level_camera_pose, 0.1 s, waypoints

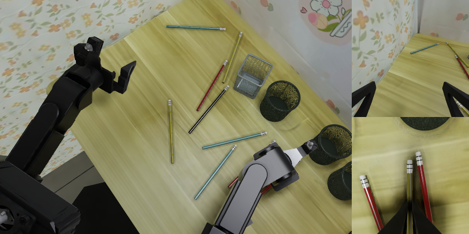R 263 895 186, 28 95 15, 47 0 -88, 7. L -150 757 442, 47 39 79, 86 0 -51, 99. Base. Camera 908, 0 94 35, 100 0 0
R566724296528595515547500412007 L462689360547539579586500449099 B500500500

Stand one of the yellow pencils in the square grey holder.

R565723297527595515547501412000
